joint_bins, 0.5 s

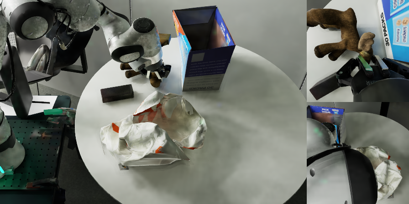R joints 28 24 3 -121 15 158 118, 537 339 34, 13 22 -97, 98 -20 9, 39. Camera 548 -777 1179, -1 65 -76, 100 3 1

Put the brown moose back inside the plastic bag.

126 115 126 125 124 117 123 0
